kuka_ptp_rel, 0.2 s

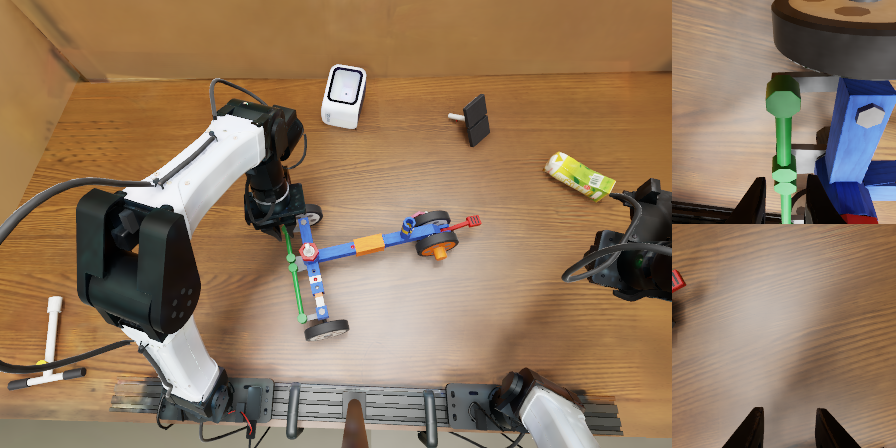R joints -28 62 65 -76 -6 -12, 200 -339 229, 33 -8 -94, -25 -97 -1, 26. L joints -17 113 87 -79 6 -30, 289 140 110, -27 -4 -96, 21 -98 -2, 17. Camera 42 6 748, 38 5 -92, 2 -100 -5

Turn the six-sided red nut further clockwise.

R: GRIP(26.6)
L: PTP_REL {A1 0.03, A2 -0.08, A3 -0.18, A4 0.11, A5 -0.01, A6 0.04}
L: GRIP(17.2)
